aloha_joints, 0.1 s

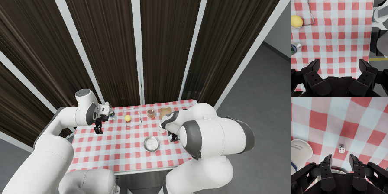R joints 18 -6 -21 -166 27 153 -1, 312 -240 67, -8 24 -97, -95 -32 0, 40. L joints -1 -41 0 -155 -1 112 45, 321 245 300, -3 -1 -100, -100 1 3, 85. Camera -113 -42 1066, 66 -2 -75, -6 -100 -3
[-0.015, -0.713, 0.007, -2.700, -0.011, 1.958, 0.791, 1.00, 0.318, -0.101, -0.372, -2.903, 0.467, 2.667, -0.021, 0.47]

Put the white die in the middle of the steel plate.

[-0.015, -0.713, 0.007, -2.700, -0.011, 1.958, 0.791, 1.00, 0.318, -0.099, -0.373, -2.902, 0.467, 2.667, -0.022, 0.47]
